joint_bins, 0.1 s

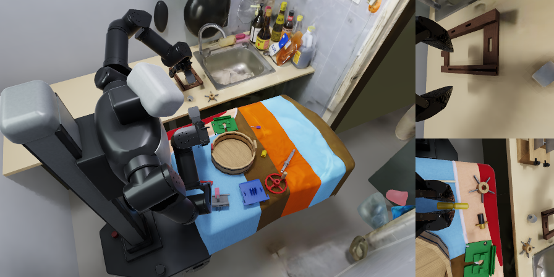R joints -24 -4 70 -120 60 87 84, 268 143 80, 8 50 -86, 99 -11 2, 15. L joints 47 111 7 -101 2 39 -51, 352 641 76, -4 50 -87, -100 -7 0, 71. Camera 32 -555 1146, 23 53 -82, 92 -40 0

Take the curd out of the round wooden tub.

133 129 124 131 125 123 123 30 128 128 128 128 128 128 128 195
